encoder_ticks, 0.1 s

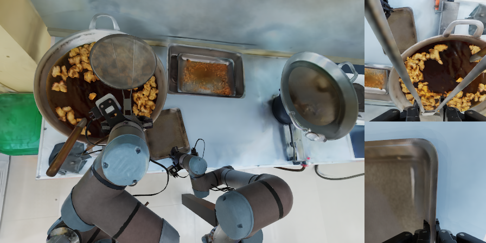R joints 105 -58 142 -189 -80 -86, 369 -18 20, 21 25 -95, -95 -19 -26, 9. L joints 51 -111 98 -98 -72 -40, 459 212 564, 48 2 -88, -8 100 -2, 29. Camera 303 194 1183, 22 -23 -95, -5 -97 23
3240,1385,3667,-107,1142,1073,9,2626,786,3160,932,1233,1596,29

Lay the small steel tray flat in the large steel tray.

3240,1373,3669,-98,1142,1072,0,2626,786,3160,932,1233,1596,0
